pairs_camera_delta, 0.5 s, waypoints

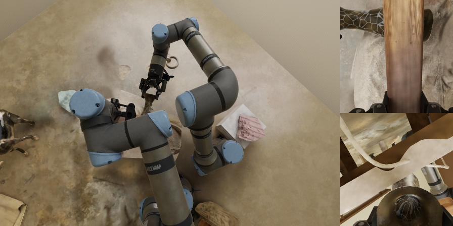R -102 -74 794, -21 96 -16, 88 12 -45, 78. L -226 25 688, -8 16 98, -9 98 -17, 41. Camera 1059, 0 -16 -99

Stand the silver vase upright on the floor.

R: position x=+9 y=+2 z=-2 rotation rx=+3.2 ry=-13.5 rz=+2.2 grip=-41 | L: position x=+9 y=+2 z=+0 rotation rx=+0.0 ry=-0.8 rz=+0.1 grip=-40
